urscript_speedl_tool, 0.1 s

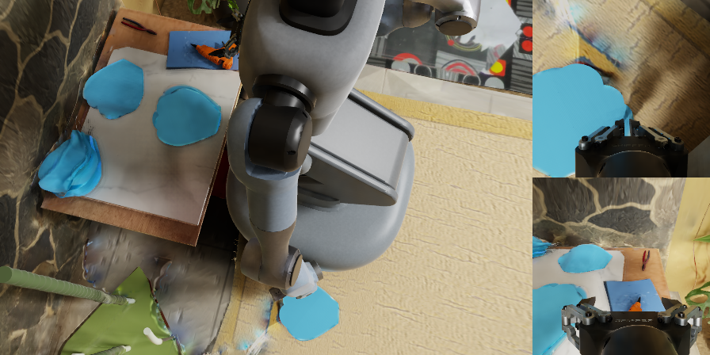R -152 1224 761, -81 57 12, 17 3 98, 103. L 94 1678 111, 0 100 0, -45 0 89, 10. Camera 1690, 0 96 28, 100 0 0

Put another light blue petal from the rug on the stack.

speedl(in_tool([0.000, 0.000, 0.000, 0.00, 0.00, 0.00]), a=5) # right
rq_move(0) # right
speedl(in_tool([0.000, 0.000, 0.000, 0.00, 0.00, 0.00]), a=5) # left
rq_move(255) # left
